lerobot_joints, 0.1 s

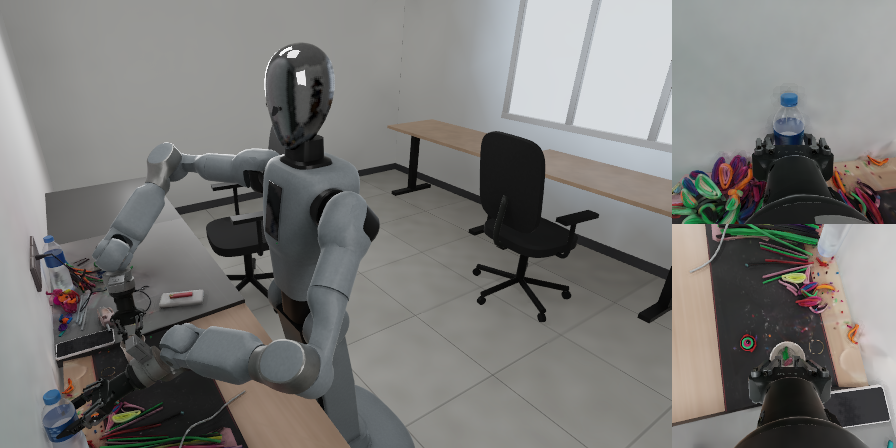R joints 22 37 -89 91 40 -33 -41, 461 -246 37, 5 23 -97, 97 -24 -1, 23. L joints 18 -58 54 -91 -74 -1 -54, 658 33 117, 92 -13 -38, -14 -99 0, 62. Camera 549 940 927, -52 -74 -42, -82 57 0
{"right_j1.pos": 21.6, "right_j2.pos": 37.2, "right_j3.pos": -88.6, "right_j4.pos": 91.0, "right_j5.pos": 40.2, "right_j6.pos": -33.2, "right_j7.pos": -41.2, "right_grip.pos": 22, "left_j1.pos": 17.7, "left_j2.pos": -57.8, "left_j3.pos": 54.5, "left_j4.pos": -91.1, "left_j5.pos": -74.4, "left_j6.pos": -1.1, "left_j7.pos": -53.6, "left_grip.pos": 61}

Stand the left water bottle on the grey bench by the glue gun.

{"right_j1.pos": 21.8, "right_j2.pos": 37.2, "right_j3.pos": -88.5, "right_j4.pos": 91.1, "right_j5.pos": 40.2, "right_j6.pos": -33.3, "right_j7.pos": -41.3, "right_grip.pos": 23, "left_j1.pos": 17.5, "left_j2.pos": -57.6, "left_j3.pos": 54.4, "left_j4.pos": -91.4, "left_j5.pos": -74.4, "left_j6.pos": -0.9, "left_j7.pos": -53.6, "left_grip.pos": 44}
